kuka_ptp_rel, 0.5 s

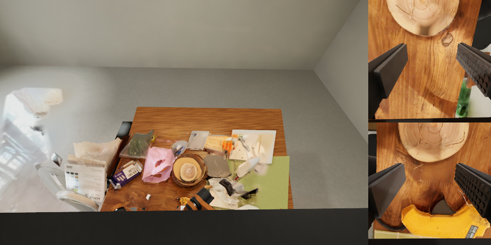R joints 116 -103 -143 -36 24 55 -49, 218 33 77, 1 20 -98, 100 0 1, 58. L joints -78 -81 144 -80 -2 57 37, 213 185 73, 0 -19 -98, -100 0 0, 60. Torso joints 360. Base. Camera 57 1 1116, 62 -1 -78, -1 -100 0

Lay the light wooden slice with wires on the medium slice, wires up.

R: PTP_REL {A1 0.59, A2 -0.69, A3 -0.07, A4 2.93, A5 0.77, A6 -1.85, A7 -0.99}
R: GRIP(59.8)
L: PTP_REL {A1 -0.48, A2 -0.58, A3 -0.15, A4 1.91, A5 -0.17, A6 -1.16, A7 0.32}
L: GRIP(60.0)
